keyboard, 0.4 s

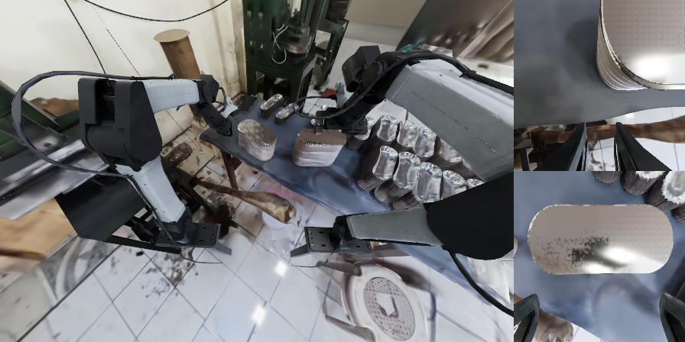R 248 340 383, 4 91 41, 100 -1 -9, 98. L -137 442 501, 28 92 28, 74 -2 -67, 24. Camera 545, -2 83 55, 100 2 0

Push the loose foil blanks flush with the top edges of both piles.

L> d35 r1 s40 z29
